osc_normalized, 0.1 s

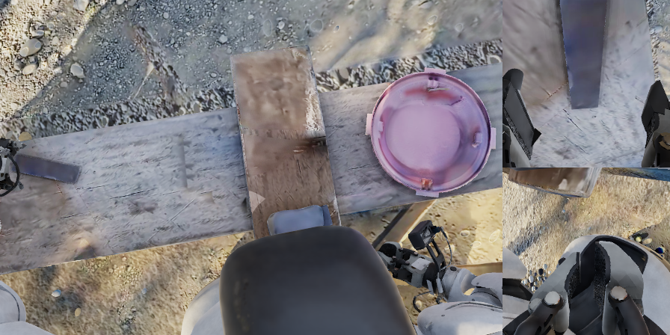R 133 -254 73, 50 69 -53, 35 -71 -61, 10. L 461 541 80, 12 -8 -99, 94 -32 14, 83. Camera 184 35 1247, 16 -2 -99, -15 -99 0

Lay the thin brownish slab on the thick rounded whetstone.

[0.000, 0.000, 0.000, 0.000, 0.000, 0.000, 0.83, -0.001, -0.045, -0.077, 0.076, 0.038, -0.002, -0.37]
